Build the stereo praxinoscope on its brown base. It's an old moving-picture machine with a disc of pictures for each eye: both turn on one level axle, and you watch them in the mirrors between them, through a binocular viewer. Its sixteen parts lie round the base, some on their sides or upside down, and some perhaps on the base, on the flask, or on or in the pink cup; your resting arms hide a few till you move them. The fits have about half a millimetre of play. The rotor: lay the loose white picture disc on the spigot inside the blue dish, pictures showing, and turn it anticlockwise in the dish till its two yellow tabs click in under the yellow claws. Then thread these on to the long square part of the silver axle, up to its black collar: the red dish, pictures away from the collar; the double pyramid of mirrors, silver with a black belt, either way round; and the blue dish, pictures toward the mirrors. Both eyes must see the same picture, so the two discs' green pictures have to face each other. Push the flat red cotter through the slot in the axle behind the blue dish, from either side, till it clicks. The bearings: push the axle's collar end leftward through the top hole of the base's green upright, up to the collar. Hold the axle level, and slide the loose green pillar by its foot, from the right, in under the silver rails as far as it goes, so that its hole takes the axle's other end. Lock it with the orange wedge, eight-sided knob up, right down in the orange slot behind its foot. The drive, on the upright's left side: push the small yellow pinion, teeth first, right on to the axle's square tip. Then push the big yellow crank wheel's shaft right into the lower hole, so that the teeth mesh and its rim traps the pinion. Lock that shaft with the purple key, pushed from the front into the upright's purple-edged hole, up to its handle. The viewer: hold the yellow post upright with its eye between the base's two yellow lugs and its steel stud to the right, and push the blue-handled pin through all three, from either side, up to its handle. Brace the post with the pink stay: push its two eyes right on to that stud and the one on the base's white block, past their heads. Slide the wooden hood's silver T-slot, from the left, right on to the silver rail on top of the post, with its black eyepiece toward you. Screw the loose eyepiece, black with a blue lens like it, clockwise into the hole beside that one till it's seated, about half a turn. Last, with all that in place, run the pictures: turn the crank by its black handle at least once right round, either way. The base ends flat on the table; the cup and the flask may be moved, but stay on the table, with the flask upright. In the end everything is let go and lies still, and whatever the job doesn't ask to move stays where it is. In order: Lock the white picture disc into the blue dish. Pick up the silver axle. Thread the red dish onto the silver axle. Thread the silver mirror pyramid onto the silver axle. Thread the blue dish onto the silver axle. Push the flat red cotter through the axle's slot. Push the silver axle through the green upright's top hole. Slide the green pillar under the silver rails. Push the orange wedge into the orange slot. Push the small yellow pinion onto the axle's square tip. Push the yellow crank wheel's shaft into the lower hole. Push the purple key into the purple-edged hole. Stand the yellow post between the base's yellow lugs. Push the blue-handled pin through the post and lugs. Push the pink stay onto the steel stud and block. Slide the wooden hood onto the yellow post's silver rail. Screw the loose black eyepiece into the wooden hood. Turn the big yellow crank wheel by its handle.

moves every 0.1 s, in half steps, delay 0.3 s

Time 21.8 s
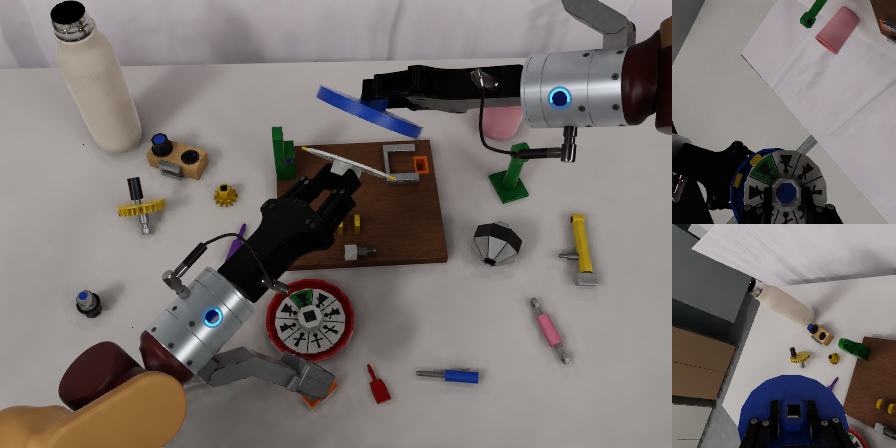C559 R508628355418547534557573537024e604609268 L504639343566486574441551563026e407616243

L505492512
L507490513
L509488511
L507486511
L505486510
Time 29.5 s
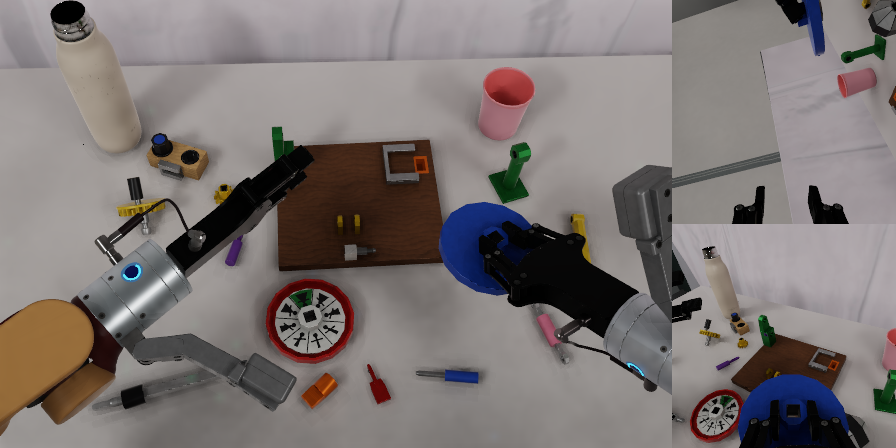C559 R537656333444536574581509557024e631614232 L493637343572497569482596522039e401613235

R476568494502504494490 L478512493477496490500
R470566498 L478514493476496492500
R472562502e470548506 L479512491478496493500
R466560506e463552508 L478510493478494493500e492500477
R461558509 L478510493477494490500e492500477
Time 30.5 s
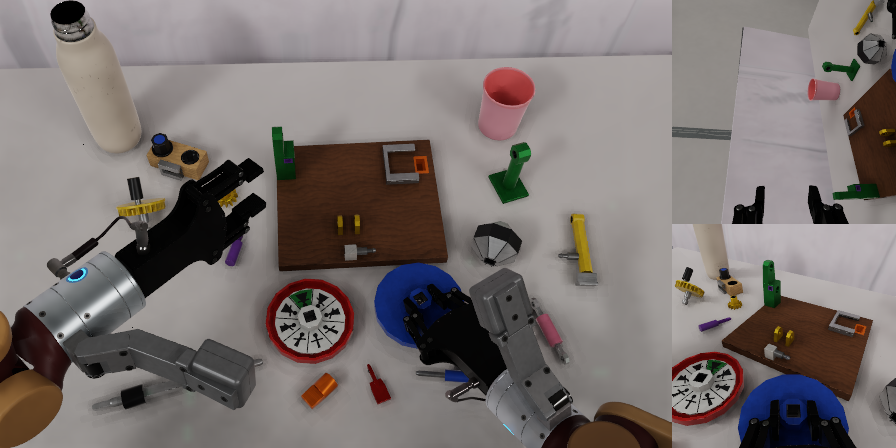C559 R522685332450537578584500554024e617634238 L482641339566516573500598479039e396609226

R504500502 L465516490469486488500
R504500502 L467514490469486488500
L466512492469486486500
L466512492471484486500
L466514492471484488500
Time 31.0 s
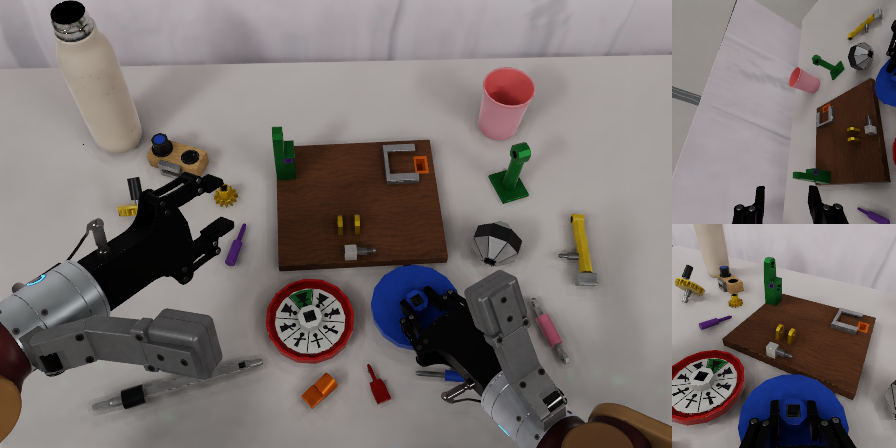C559 R522686332450537578584500554024e616634238 L474644337561528574515588454039e394606221

L468514492471484486500
L466510494473482486500
L468512492473480488500
L470512492473480488500
L472512492473480486500
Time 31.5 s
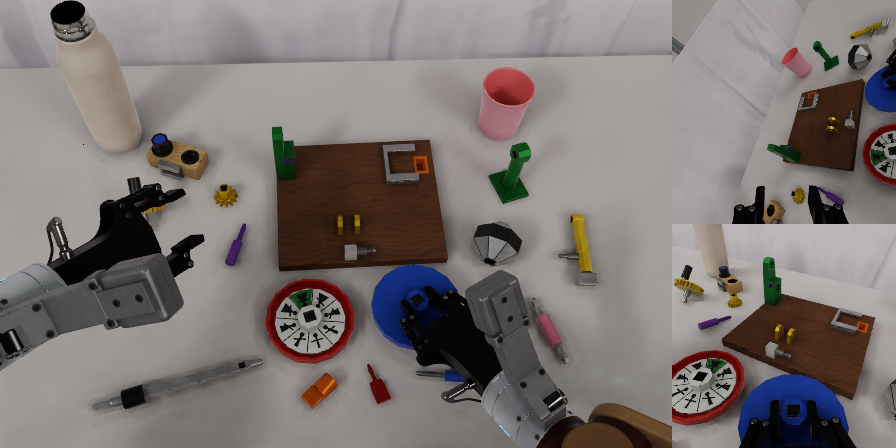C559 R522686333450537578584500554024e616634238 L465648335554542572536566434039e392603217

L472510494475478486500
L474508494475478488500
L474508494475478488500
L476506496477476488500
L486504497486486493500
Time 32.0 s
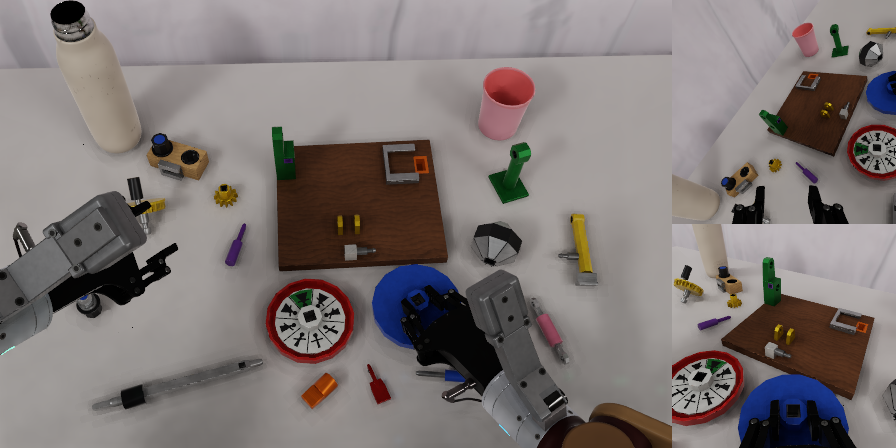C559 R522686333450537578584500554024e616634238 L458651333546554570557543430039e391601215

L490504497486488493500
L486508497483480491500
L488504499488484493500
L490504497484484493500
L486506497479476491500
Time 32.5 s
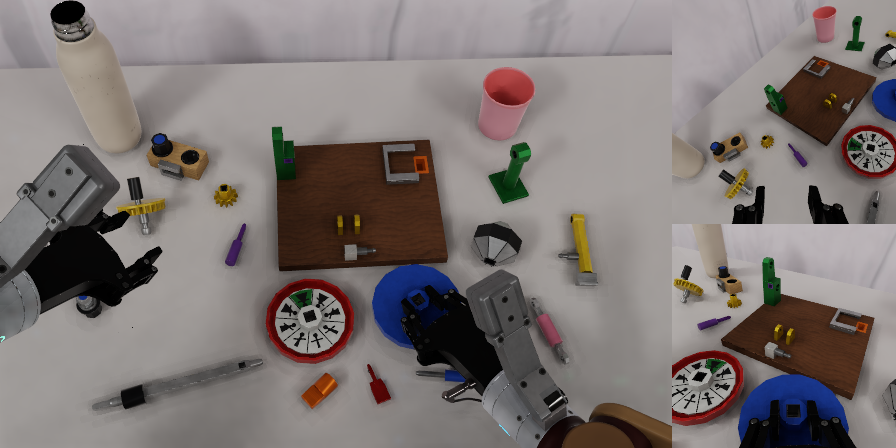C559 R522686333450537578584500554024e616634238 L454652333539562568572525436039e391601216

L488502499481474489500
L490504499481474489500e505518514
L492504499479472491500e509522519
L494506500479470489500
L496502502490484493500
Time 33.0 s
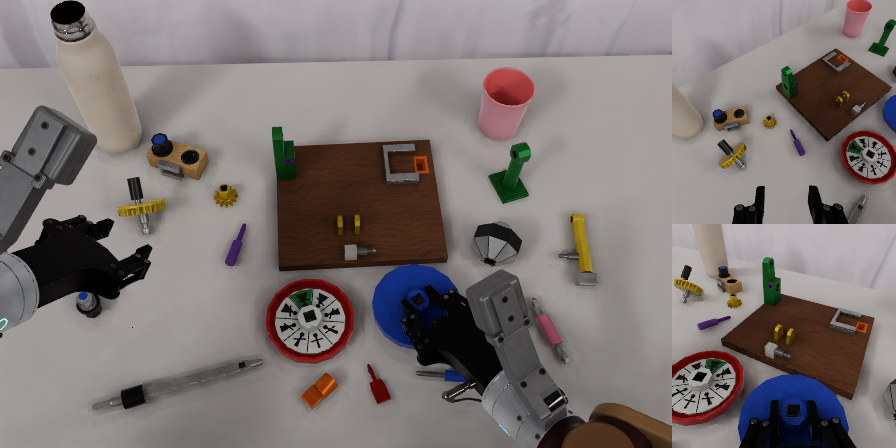C559 R522686333450537578584500554024e616634238 L451653332531570564586508449039e392602218

L496502502
L496504500
L496504500
L496504500
L498502500
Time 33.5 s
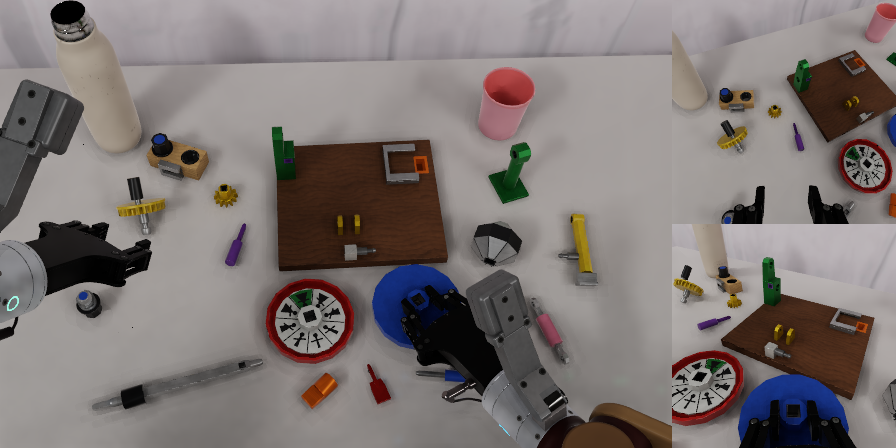C559 R522686333450537578584500554024e616634238 L451653332527574561591500460039e393605221

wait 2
R500506500
R500512500
R496514498
R492514495498500500490
R494516496
R494512498
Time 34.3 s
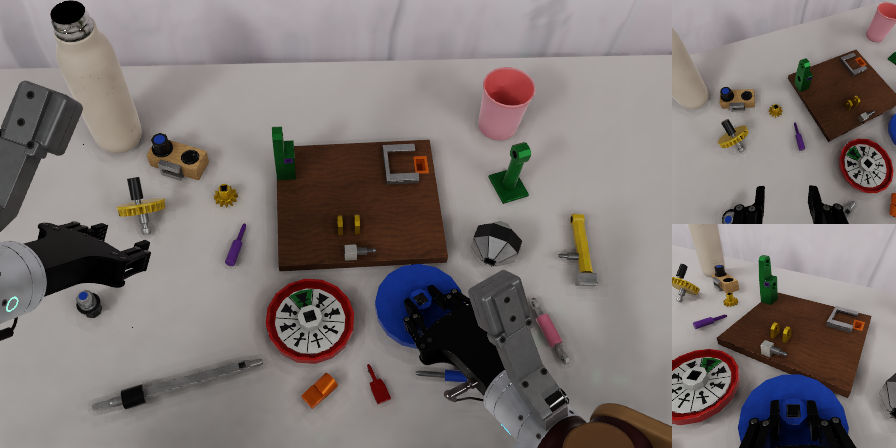C559 R523687333451537579585499553024e616635238 L451653332527574561592500460039e393605221

R494508498
R494506498
R494506496
R494504496
R494502496
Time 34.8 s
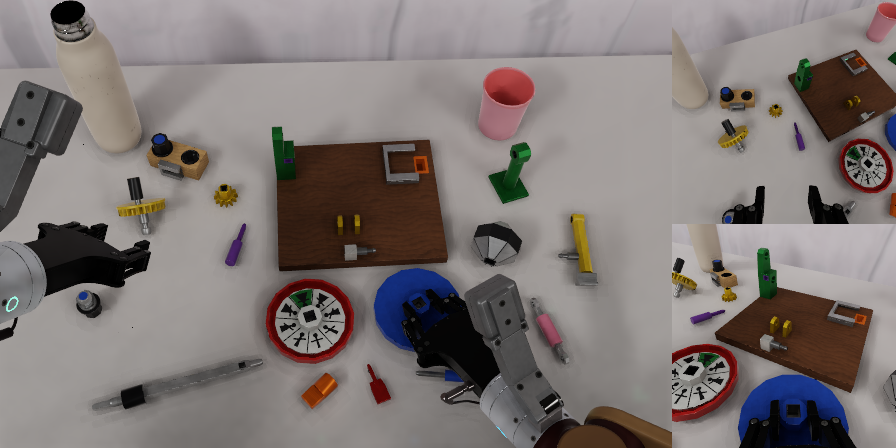C559 R523689333452538579585500552024e615636238 L451653332527574561592500460039e393605221

R494500496
R494502496
R494500498
hold
hold
hold
